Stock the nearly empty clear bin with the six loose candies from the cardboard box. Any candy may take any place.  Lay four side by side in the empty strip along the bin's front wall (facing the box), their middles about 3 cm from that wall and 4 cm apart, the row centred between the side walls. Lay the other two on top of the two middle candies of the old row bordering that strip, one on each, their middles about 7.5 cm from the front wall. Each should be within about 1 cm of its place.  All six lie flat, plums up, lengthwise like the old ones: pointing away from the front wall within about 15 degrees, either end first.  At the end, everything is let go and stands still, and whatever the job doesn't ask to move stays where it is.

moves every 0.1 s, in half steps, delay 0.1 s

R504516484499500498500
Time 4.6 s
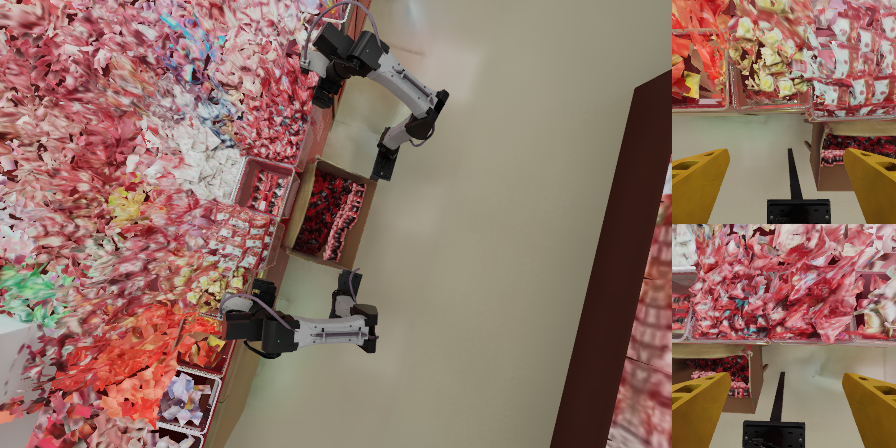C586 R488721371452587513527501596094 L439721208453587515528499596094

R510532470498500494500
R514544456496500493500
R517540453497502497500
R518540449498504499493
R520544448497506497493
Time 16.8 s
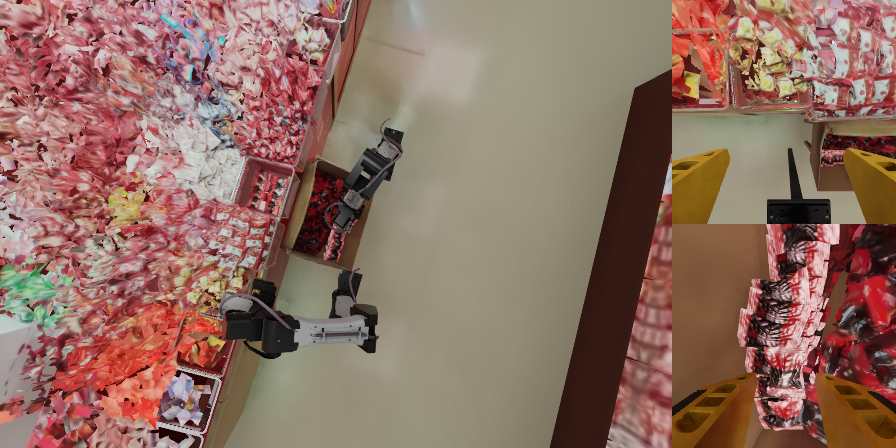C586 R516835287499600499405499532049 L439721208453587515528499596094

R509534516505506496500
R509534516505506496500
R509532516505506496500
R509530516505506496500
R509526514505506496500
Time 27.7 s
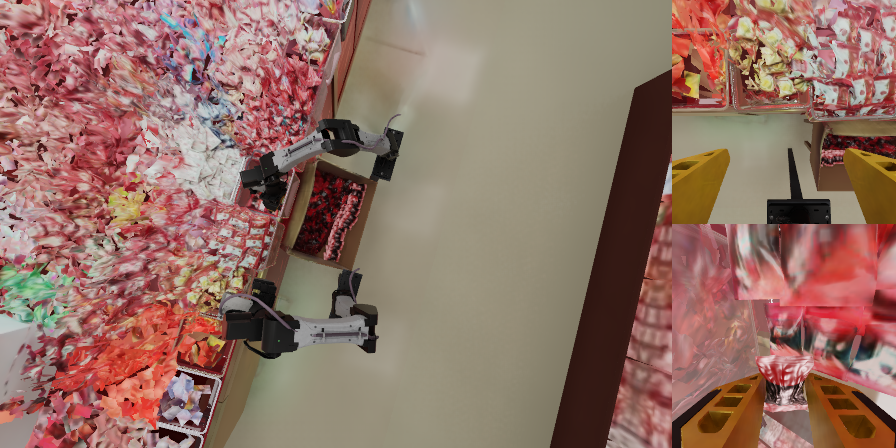C586 R443788286495586450535549580031 L439721208453587515528499596094

R523516480493494492500
R523516480493494492500
R521516481493494492500
R521516485496496493500
R516514491496496495500
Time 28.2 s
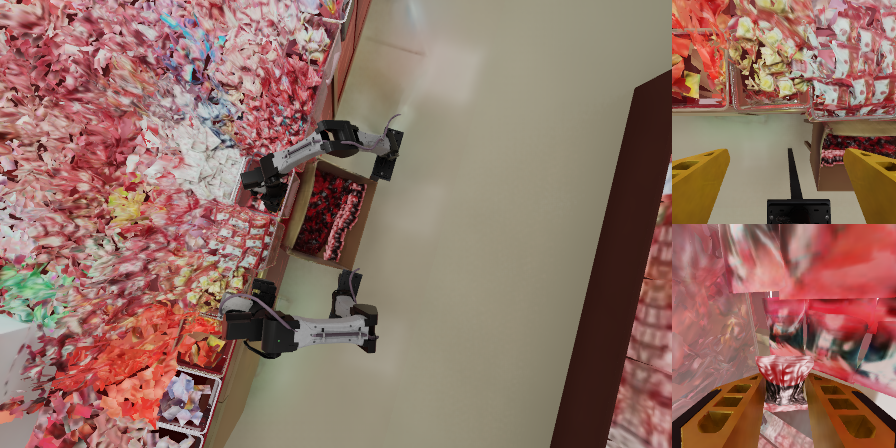C586 R444788285497585448535550580031 L439721208453587515528499596094

R507506496
hold
hold
hold
hold
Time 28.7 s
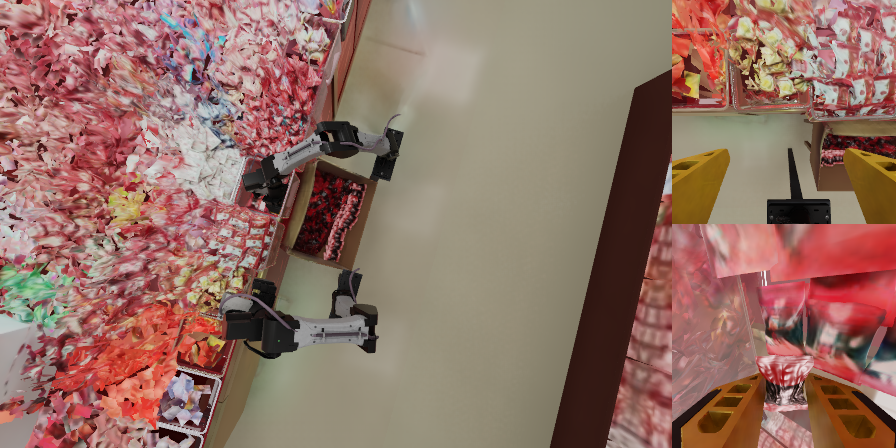C586 R446790283500585447535550579031 L439721208453587515528499596094

R501500502501500502514
R499500504501500502507
R501498504
R499494502
R497494503
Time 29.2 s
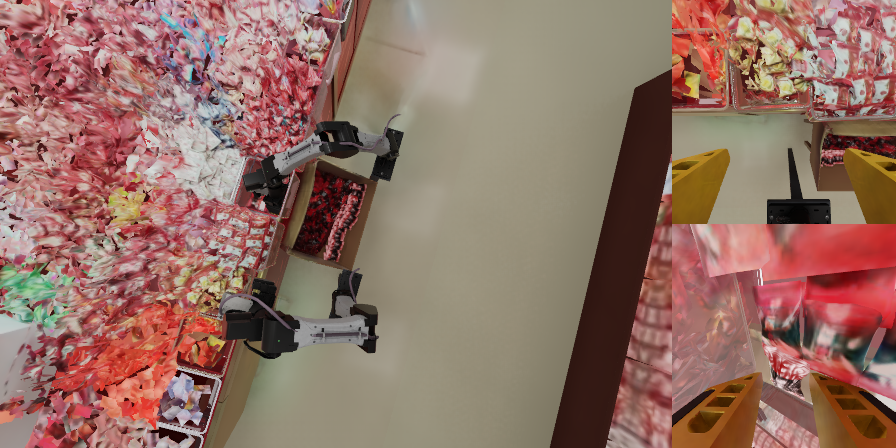C586 R446791283500585447536550579039 L439721208453587515528499596094

R497492503
R497492503
R497492503
R497492503
R497492503
R496492501
R496492501
R498494501
R498492501
R498494501
R498494501
R498494501
R498494501
R498494501
R498494501
R498494501
R498494501
R499496498
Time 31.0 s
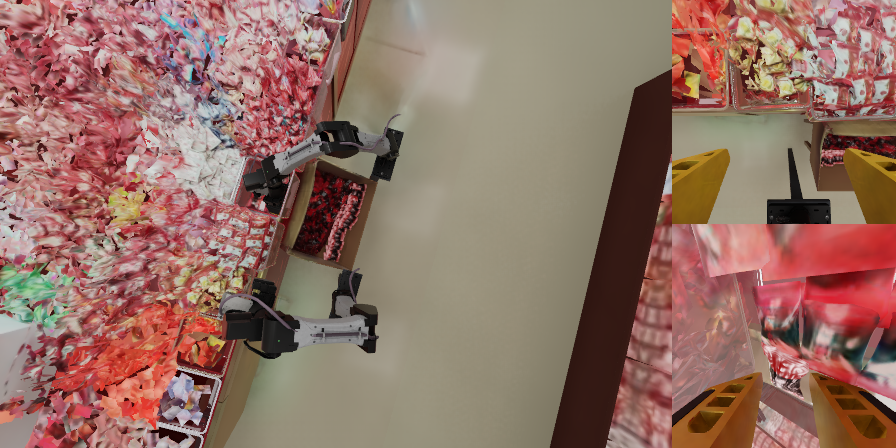C586 R446790284500585447535550579039 L439721208453587515528499596094

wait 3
R497486503
R496470507
R492458515502500501500
R483446518502498508500
R475440529504498513500
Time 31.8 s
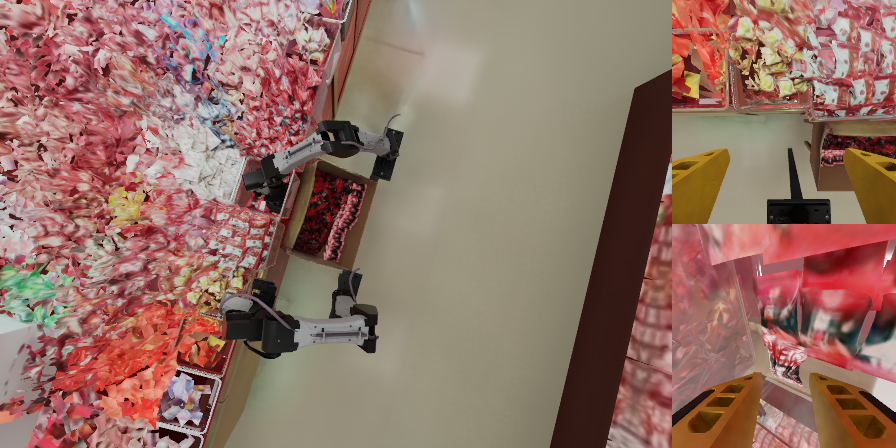C586 R447788284502585448536548580039 L439721208453587515528499596094

R472442538509498516500
R472438544519498521500
R470434547527498525500
R472426546533500532507
R472420546538500536507
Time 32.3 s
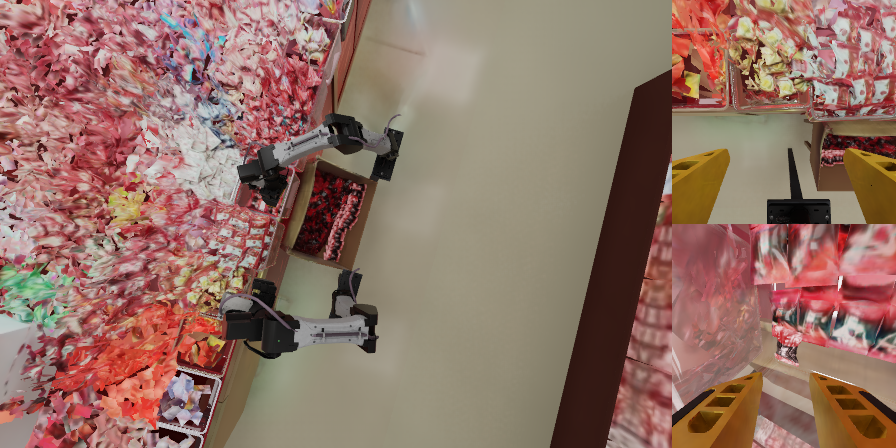C586 R445778290496589455531544584039 L439721208453587515528499596094

R483414539541502538505
R489410531543504537500
R509410514543504539500
R521410506541504540500
R545432505537504532500
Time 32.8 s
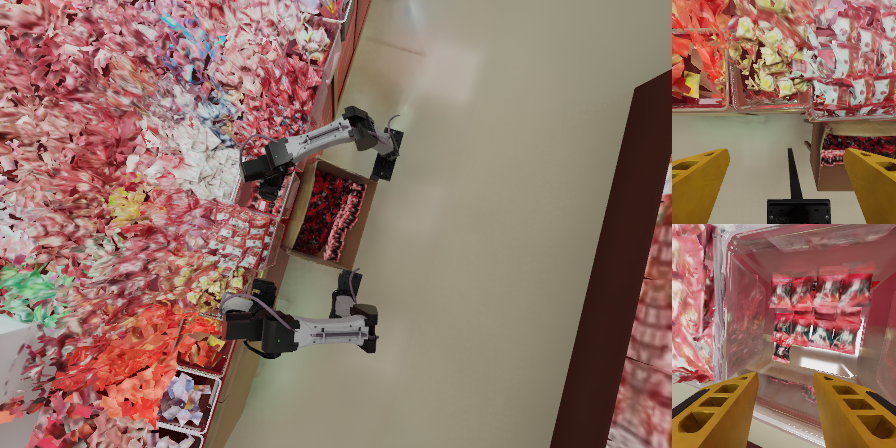C586 R444758296471593477521530593046 L439721208453587515528499596094

R560462505532506524500
R568484504530506516500
R542502506522508510500
R545506505514502506500
R557512501511498501500
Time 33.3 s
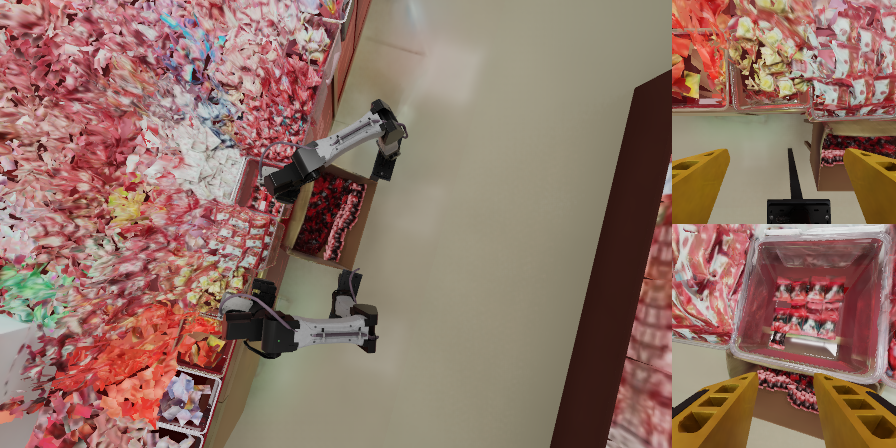C586 R456747294456589491514517598046 L439721208453587515528499596094

R578514495510492497500
R558508491506494498500
R555522494505488496500
R561542494508484491500
R574554490509476489500
